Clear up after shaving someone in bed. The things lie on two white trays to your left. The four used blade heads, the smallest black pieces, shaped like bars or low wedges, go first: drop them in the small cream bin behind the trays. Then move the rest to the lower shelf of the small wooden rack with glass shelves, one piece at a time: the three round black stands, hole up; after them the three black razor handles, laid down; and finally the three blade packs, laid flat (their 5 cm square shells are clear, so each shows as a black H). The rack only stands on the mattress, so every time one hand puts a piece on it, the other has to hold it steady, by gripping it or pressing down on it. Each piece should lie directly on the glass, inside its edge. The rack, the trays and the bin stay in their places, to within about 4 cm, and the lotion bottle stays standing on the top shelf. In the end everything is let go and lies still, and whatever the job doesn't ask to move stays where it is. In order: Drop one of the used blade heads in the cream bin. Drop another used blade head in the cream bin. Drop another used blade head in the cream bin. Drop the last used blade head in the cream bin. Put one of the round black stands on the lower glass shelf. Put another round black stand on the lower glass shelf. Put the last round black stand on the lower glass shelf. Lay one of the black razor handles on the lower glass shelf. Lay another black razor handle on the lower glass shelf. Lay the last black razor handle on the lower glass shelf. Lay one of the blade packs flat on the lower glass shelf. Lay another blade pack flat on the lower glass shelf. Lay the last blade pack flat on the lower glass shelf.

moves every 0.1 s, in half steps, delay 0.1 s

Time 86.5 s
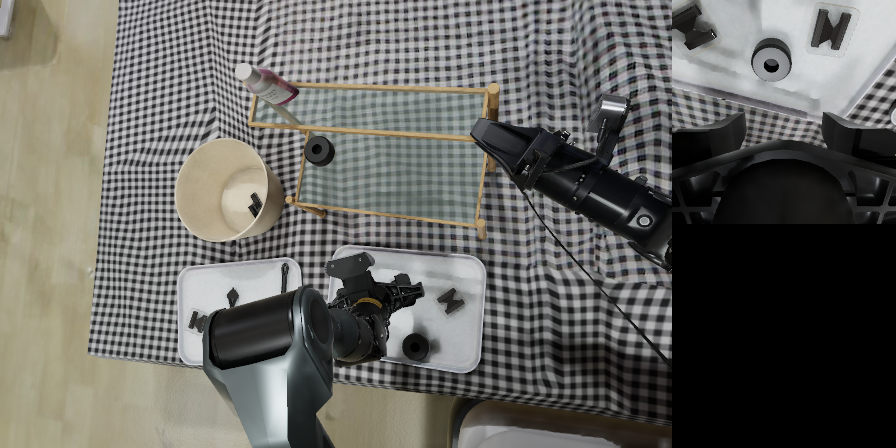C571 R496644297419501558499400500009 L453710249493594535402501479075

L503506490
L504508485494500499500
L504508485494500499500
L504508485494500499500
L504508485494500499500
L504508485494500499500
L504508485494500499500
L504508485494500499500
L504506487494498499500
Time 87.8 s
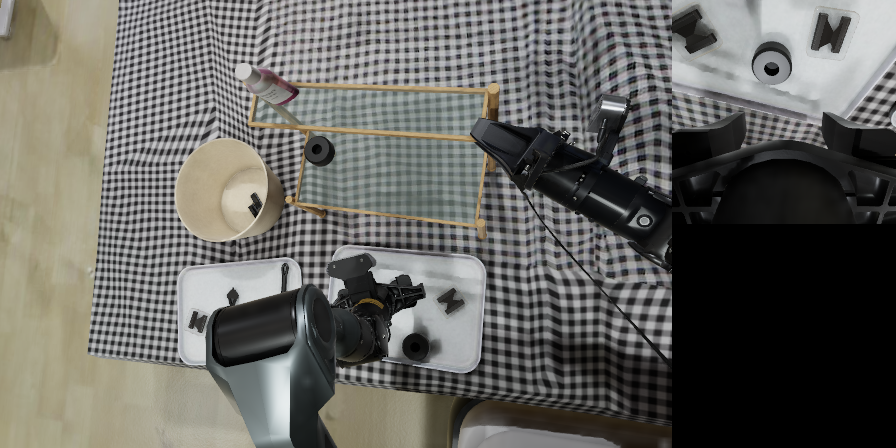C571 R496644297419501558499400500009 L453711249493594534402500479075

L499502496
L501502496
L499502496
L499502496
L499502496
L499502496
L499502496
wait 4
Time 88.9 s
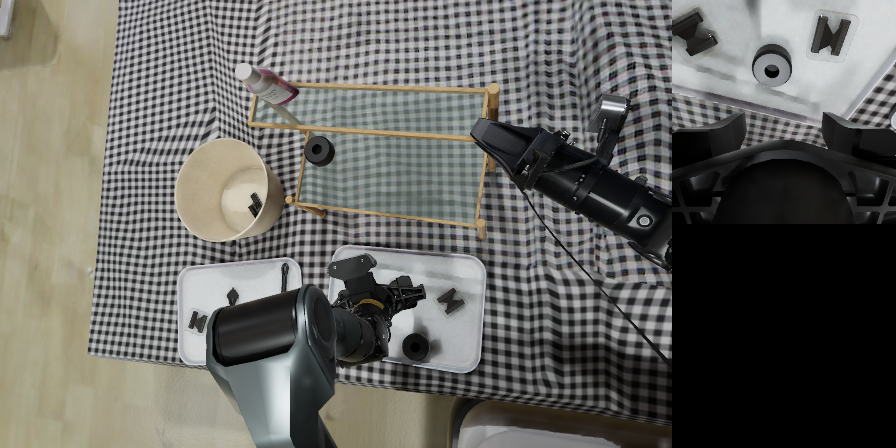C571 R496644297419501558499400500009 L453711248493594533402500479075

L508508483498502500500
L516516466496506501500
L531532425494510499500
L545546393492514499500
L554554374490518499500
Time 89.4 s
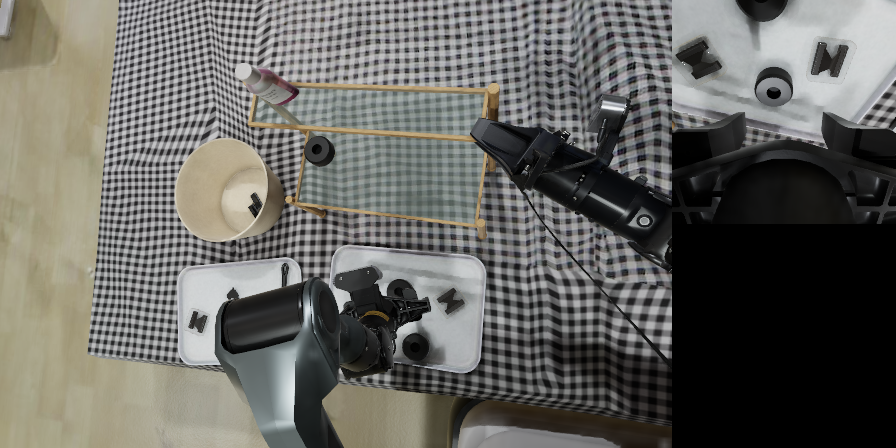C571 R496644297419501558499400500009 L457716238494595529402500481075

L560554367490520499500
L548554401494516499500
L534554433498510498500
L518556463498506498500
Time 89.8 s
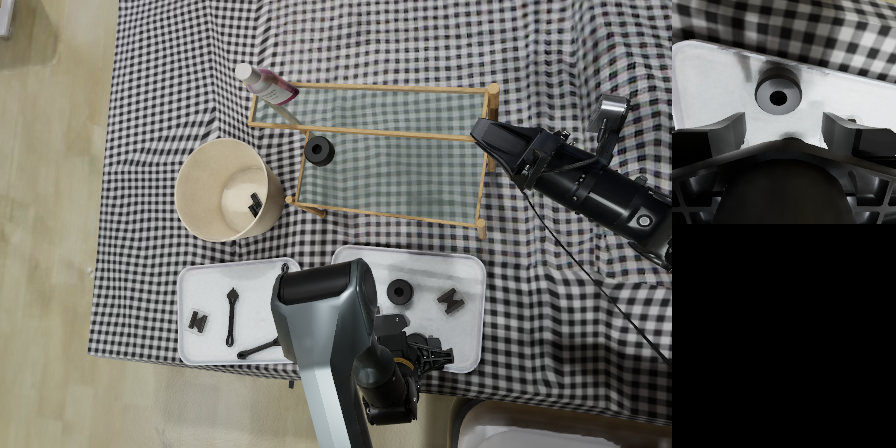C571 R496644297419501558499400500009 L464724221497597524401500489075

L508560481
L505548491
L505534493
L505518493498502498463
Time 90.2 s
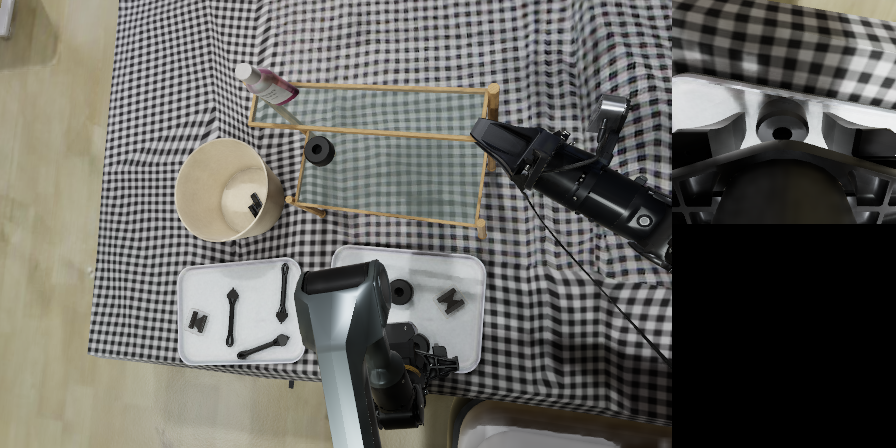C571 R496644297419501558499400500009 L465733218497597524400500490075

L503510494498502498463
L505506493498502498478
L505506491498504498488
L505506489498502498488
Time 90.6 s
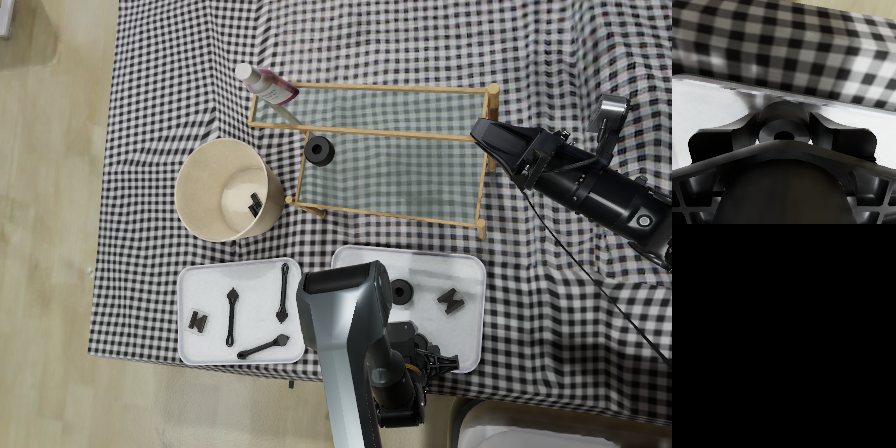C571 R496644297419501558499400500009 L465734218497597524400500490051

L505506491498502498488
L503490496
L504476499502502500490
L504452498500500498490
L503432496
L495424521
L489426544500500500490
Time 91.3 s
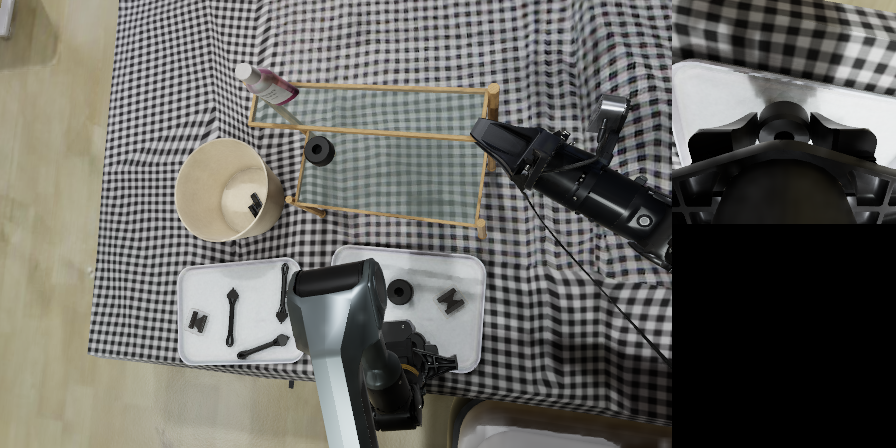C571 R496644297419501558499400500009 L465726220497597526400500490051

L480420579504498499490
L475412602506496501490
L470404613508494499490
L467400619508492499490
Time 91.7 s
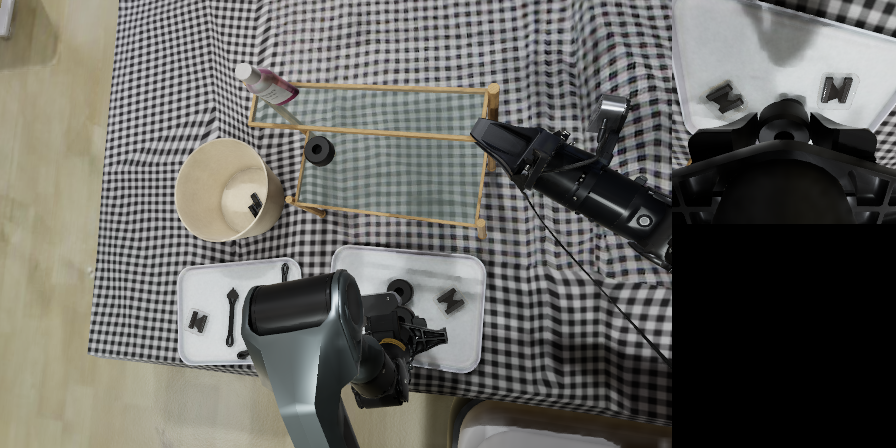C571 R496644297419501558499400500009 L461710237496596529401500488051

L464398626510492499490
L464394626510492499490
L468400615508494501490
L471406607508496501490
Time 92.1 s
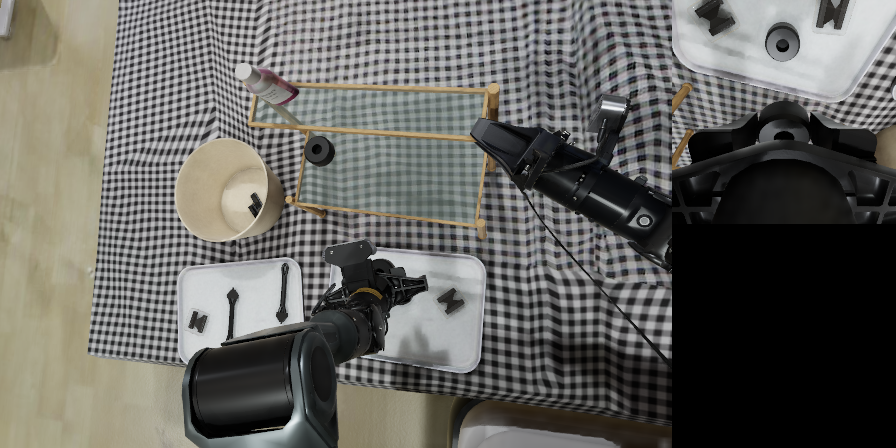C571 R496644297419501558499400500009 L455696255495594533401501483051

L478428579508498501490
L483446559506498501490
L492470531
L496486515502502502490
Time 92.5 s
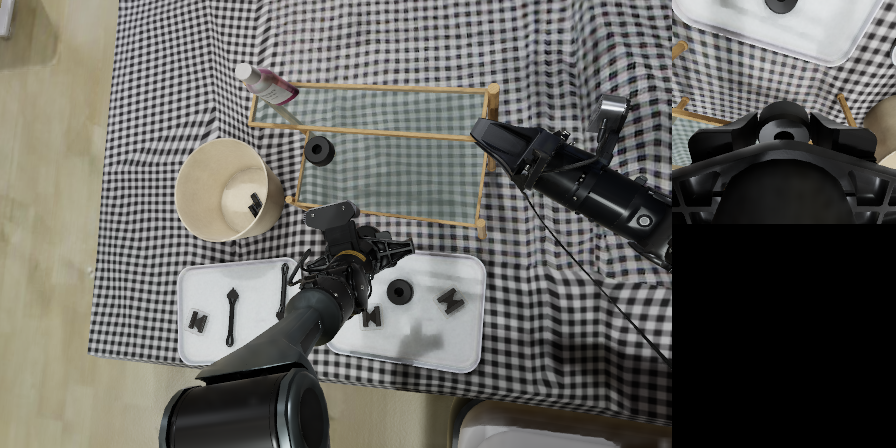C571 R496644297419501558499400500009 L453687266495594534402501482051

L498488512
L496488515
L496486515
L496486515
